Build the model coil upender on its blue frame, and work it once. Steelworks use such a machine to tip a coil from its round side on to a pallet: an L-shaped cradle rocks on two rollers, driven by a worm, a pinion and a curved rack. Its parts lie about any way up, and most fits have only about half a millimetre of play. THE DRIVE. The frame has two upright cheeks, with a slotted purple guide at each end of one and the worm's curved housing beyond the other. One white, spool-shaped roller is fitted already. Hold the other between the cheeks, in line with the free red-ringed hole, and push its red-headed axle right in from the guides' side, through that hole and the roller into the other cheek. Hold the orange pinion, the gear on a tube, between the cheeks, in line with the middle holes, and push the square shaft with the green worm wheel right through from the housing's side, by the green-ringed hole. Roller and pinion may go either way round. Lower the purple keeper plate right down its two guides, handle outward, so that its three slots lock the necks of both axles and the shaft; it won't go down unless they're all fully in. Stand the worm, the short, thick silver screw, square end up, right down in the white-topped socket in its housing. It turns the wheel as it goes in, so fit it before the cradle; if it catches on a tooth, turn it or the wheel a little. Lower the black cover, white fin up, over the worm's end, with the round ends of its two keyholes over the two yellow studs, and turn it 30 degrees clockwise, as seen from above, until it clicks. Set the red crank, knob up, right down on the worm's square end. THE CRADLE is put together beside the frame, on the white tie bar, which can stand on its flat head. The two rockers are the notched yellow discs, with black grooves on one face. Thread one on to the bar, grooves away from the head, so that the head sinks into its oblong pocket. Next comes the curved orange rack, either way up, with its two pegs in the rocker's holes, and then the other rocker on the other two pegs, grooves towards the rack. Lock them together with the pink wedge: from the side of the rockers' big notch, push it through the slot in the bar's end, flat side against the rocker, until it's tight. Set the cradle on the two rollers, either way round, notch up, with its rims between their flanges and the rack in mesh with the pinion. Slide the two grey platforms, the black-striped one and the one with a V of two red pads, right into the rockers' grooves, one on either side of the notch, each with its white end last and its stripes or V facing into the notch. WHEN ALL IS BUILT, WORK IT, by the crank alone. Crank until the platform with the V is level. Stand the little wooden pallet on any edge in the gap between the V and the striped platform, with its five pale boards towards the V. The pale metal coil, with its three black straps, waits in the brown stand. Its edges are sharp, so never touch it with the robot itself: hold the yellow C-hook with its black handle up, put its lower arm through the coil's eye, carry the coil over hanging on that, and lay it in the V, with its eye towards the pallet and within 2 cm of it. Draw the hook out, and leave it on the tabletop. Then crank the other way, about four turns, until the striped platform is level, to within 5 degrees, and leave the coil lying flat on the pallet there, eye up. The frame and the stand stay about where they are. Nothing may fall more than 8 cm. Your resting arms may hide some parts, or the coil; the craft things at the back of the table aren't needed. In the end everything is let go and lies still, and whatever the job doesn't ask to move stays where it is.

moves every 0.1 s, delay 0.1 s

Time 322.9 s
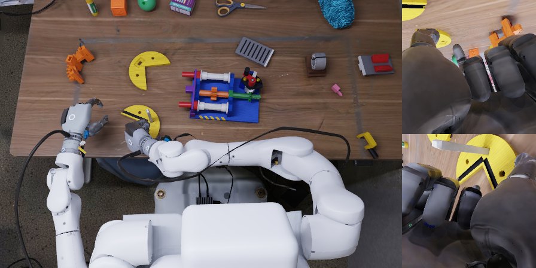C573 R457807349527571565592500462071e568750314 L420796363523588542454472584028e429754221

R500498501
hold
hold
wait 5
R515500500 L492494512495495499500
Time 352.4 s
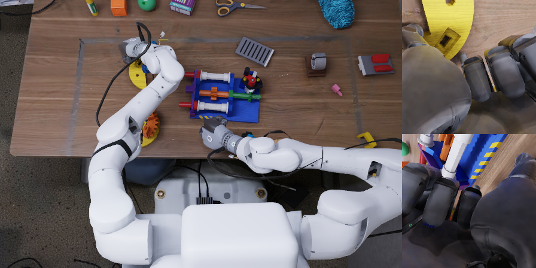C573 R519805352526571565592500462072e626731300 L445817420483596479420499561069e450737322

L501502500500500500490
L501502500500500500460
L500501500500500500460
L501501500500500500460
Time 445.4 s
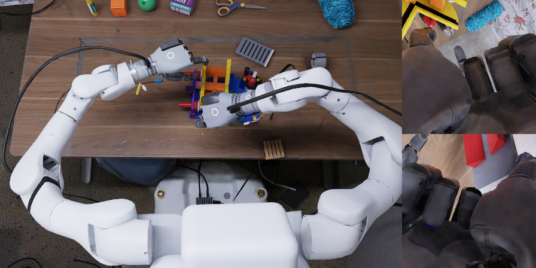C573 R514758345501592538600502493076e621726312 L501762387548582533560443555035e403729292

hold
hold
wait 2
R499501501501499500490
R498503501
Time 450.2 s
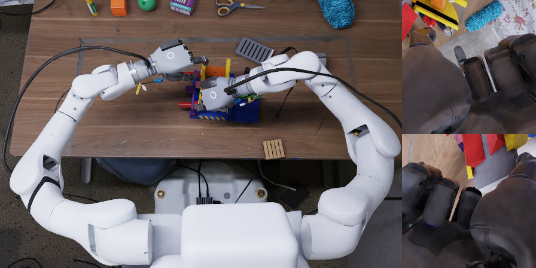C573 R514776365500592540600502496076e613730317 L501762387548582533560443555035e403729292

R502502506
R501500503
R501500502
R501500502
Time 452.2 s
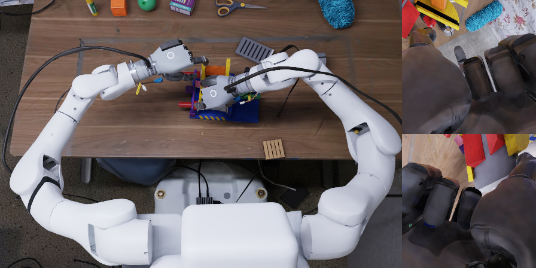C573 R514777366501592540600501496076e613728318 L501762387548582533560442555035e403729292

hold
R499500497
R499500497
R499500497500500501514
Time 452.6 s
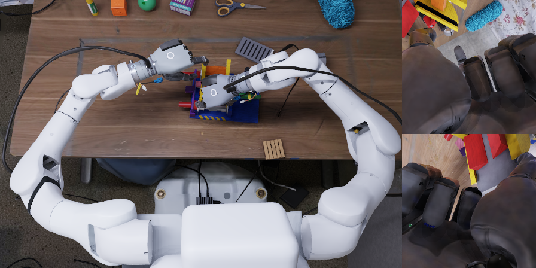C573 R514777367502592540600500495078e612728318 L501762387548582533560442555035e403729292

R499500497500500501514
R499499498499500501507
R499499499
R499499498
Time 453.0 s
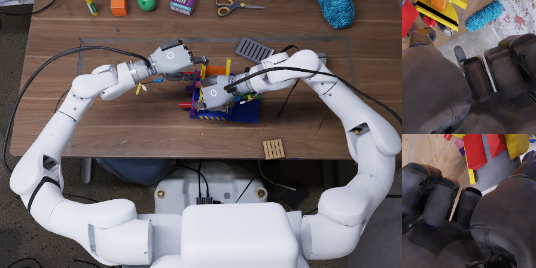C573 R514777367502592540600501495089e613728317 L501762387548582533560442555035e403729292

R498499497
R498499497
R498499497
R499499497
R499492497
R499485496
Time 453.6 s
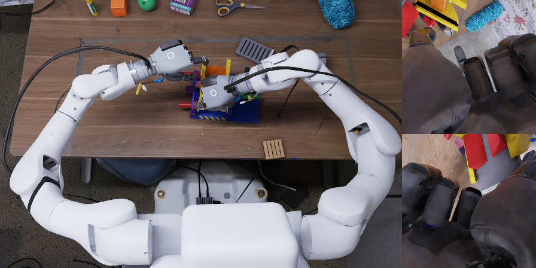C573 R514777367501592540600501495089e613728317 L501762387548582533560442555035e403729292

R500472494
R501463492
R501475497
R501492501
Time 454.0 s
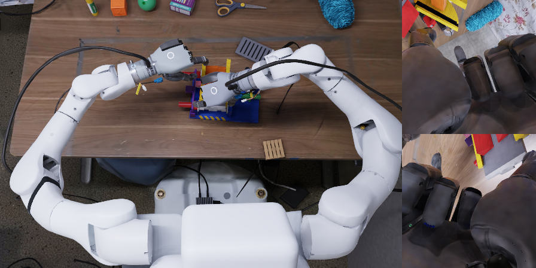C573 R514766364500592539600502495089e615723319 L501762387548582533560442555035e403729292

hold
hold
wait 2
R510490507499507502500
R519479514497514505500
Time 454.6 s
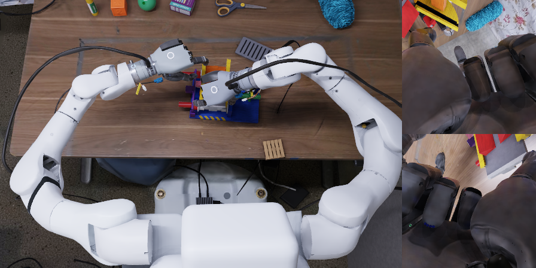C573 R514764364501592539600502493089e616722318 L501762387548582533560442555035e403729292

R524477519497518506500
R524481519498518506500
R523488518497517506500
R522491518497517506500
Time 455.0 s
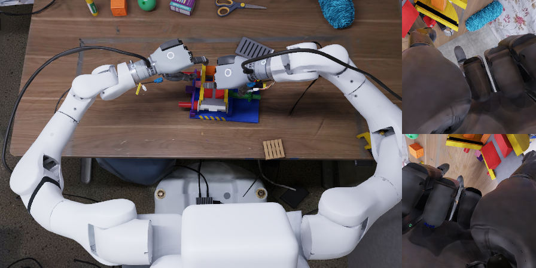C573 R523756371502594534595509469089e624719312 L501762387548582533560442555035e403729292

R521495519497518506500
R520498518497518506500
R520502517496517507500
R520504517496517507500
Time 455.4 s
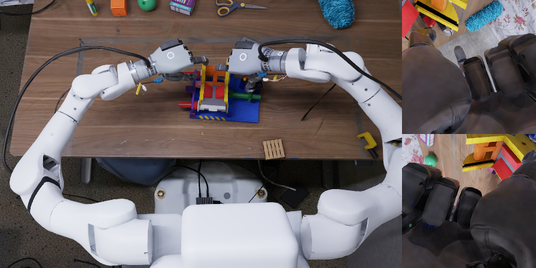C573 R531754379502596529583515446089e630719305 L501762387548582533560442555035e403729292

R520507518497518506500
R519508518497517506500
R519510517496517506500
R519511518496517506500
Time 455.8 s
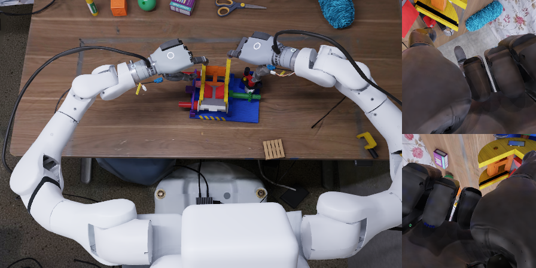C573 R538757388500597523565518426090e633720298 L501762387548582533560442555035e403729292

R518512518497517507500
R518512518497517507500
R518513517496517506500
R517513518496517506500
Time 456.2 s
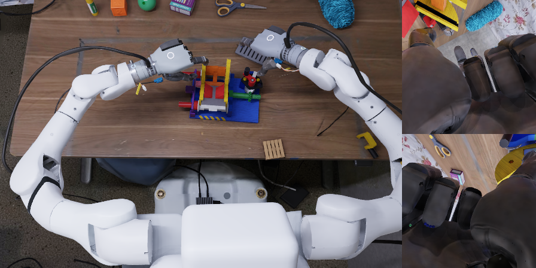C573 R546761396496598519543518411090e634723294 L501762387548582533560442555035e403729292

R516513518497517507500
R517515518497518507500
R517517519496518506500
R516518519496517507500
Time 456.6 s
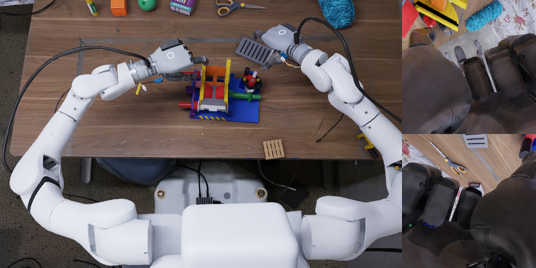C573 R553767404492599515517516403090e632727293 L501762387548582533560442555035e403729292

R515522519497517507500
R515526519497517506500
R513529518496516506500
R513530518496516506500
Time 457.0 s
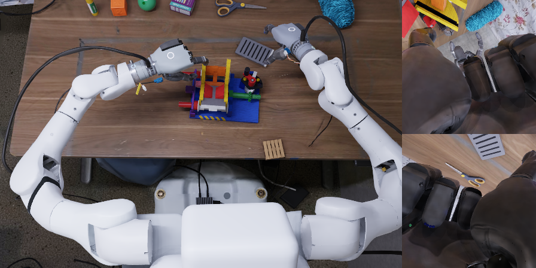C573 R560775413487598513491512401090e628734294 L501762387548582533560442555035e403729292

R508521512497510504500
R506522511498509504500
R509525514498512505500
R508528512497511505500
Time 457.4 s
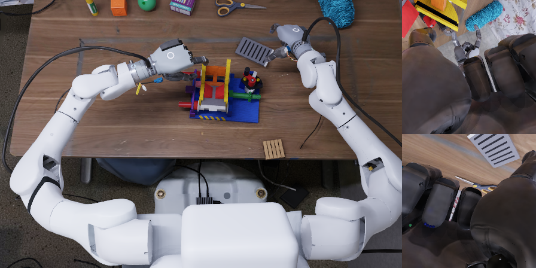C573 R564784419482598512473507404090e622740296 L501762387548582533560442555035e403729292

R505524510498508503500
R505519509499507502500
R503515507499505502500
R502512506499504502500
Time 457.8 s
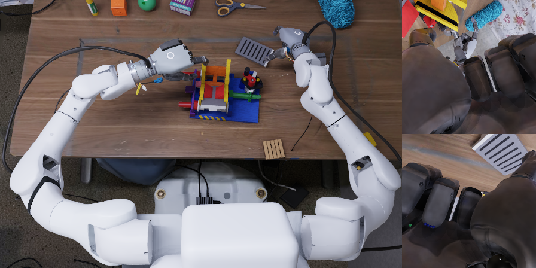C573 R567793423480597511462503407090e617744298 L501762387548582533560442555035e403729292

R502510505500504501500
R501508504500503501500
R501508503499502501500
R502508503499502501500
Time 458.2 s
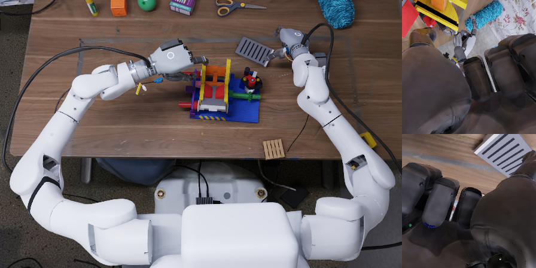C573 R568797424479597511458502409090e615746298 L501762387548582533560442555035e403729292

R501506504500503501500
R500506503
R499504502
hold
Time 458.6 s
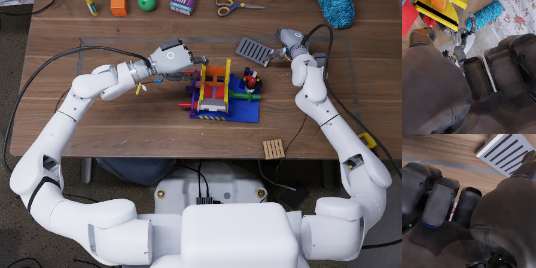C573 R569800425478597511455500411090e613747299 L501762387548582533560442555035e403729292

hold
hold
hold
hold
hold
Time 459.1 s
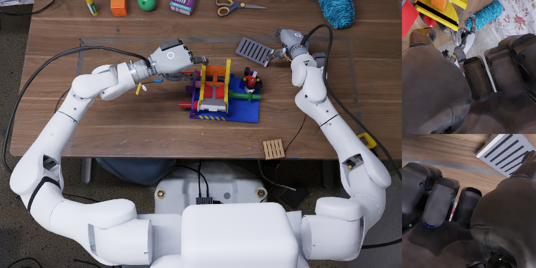C573 R568800426478597511455500411090e613747299 L501762387548582533560442555035e403729292

hold
R499515500
R499530500500500501500
R499530496
R499531496
R498533499
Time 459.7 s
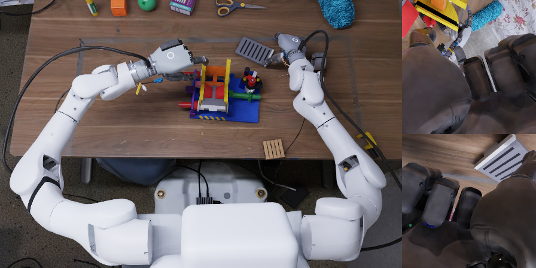C573 R568808426477597512455501411090e610749299 L501762387548582533560442555036e403729292

R499527497
R500518497
R499511501
R498509500
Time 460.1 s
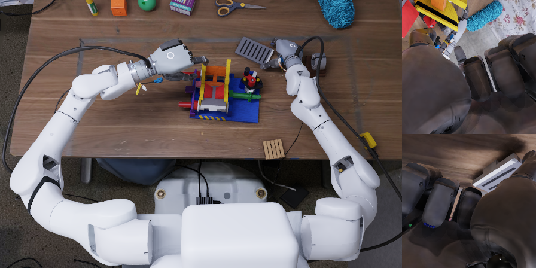C573 R567817426477597512455500411090e607751299 L501762387548582533560442555036e403729292

R499506500
R500503500
R500503500
R500502500500500500491
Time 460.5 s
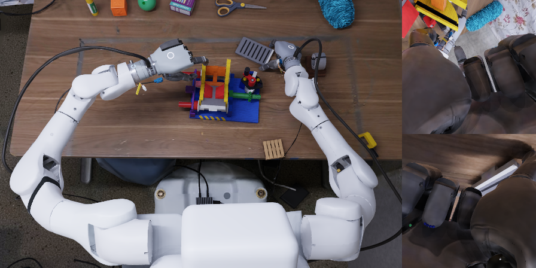C573 R567819426477597512455500411090e606752299 L501762387548582533560442555036e403729292

R500501499499500500491
R500501499499501500460
R501502498499501500460
R502503498500500500460
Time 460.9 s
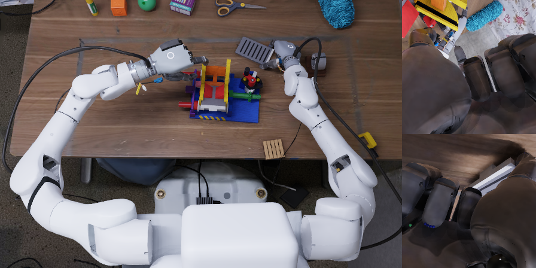C573 R567819426477597512455500411076e606752299 L501762387548582533560442555036e403729292

R502503498500500500460
R502503498499500500460
R502497498
R502491498
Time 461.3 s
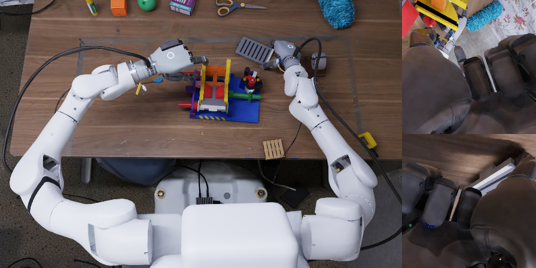C573 R566819426477597512455500410076e606752299 L501762387548582533560442555036e403729292

R502482500
R503476501
R503473502
R503472503
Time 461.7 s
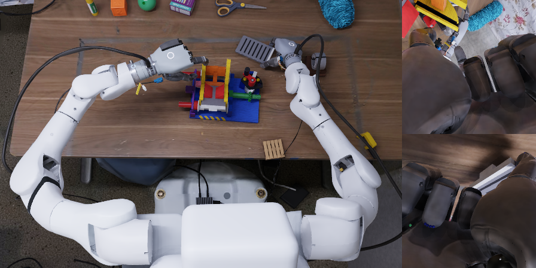C573 R566814425477597510456499410076e608751299 L501762387548582533560442555036e403729292

R503481503
R503491502
R503498501
R503498500
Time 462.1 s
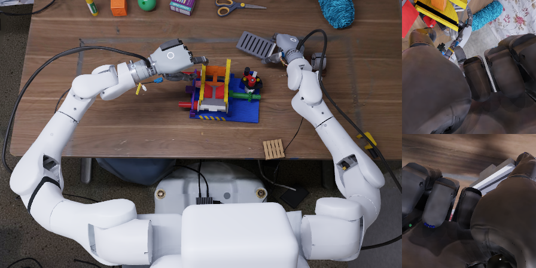C573 R566807426477597511456499410076e610749299 L501762387548582533560442555036e403729292

R503498500
R503498501
R503499501
R503499501
R503499501
R503498501
R502498501
R502498501
R502498501
R492482513506496497490
R481466525511490495490
R471458529513487495490
R471459527512487494490
R469460524512486493490
